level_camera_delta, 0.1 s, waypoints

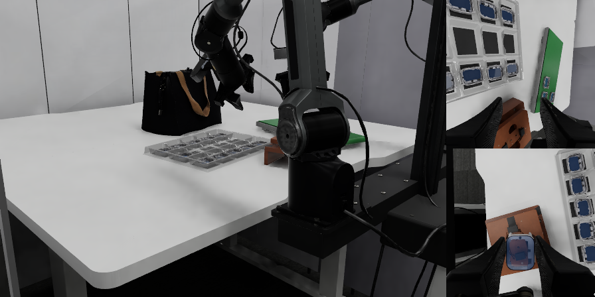R 171 159 973, -23 91 -35, -66 12 74, 36. L 50 148 1017, 35 69 63, 52 -70 48, 46. Camera 302, 0 27 96, 100 0 0

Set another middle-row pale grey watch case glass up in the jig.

R514539487517469505495 L498500501500499501501
